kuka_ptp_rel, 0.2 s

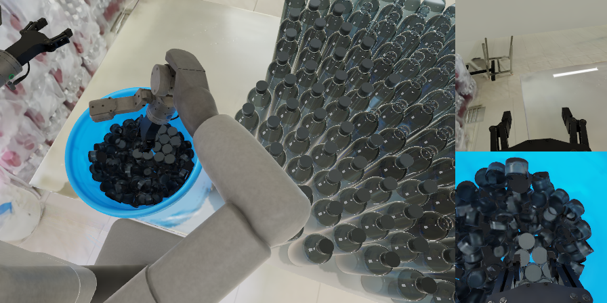R joints 101 34 -116 -85 44 4 64, 386 -53 103, -25 43 -86, 86 50 0, 37. L joints -12 11 -2 -117 -13 52 -4, 574 222 231, 97 -15 -21, -15 -99 0, 72. Camera 169 -362 799, 34 12 -93, 29 -96 -1

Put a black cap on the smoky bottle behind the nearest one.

R: PTP_REL {A1 1.26, A2 -1.46, A3 -3.01, A4 0.62, A5 1.80, A6 -2.08, A7 -1.25}
R: GRIP(36.2)
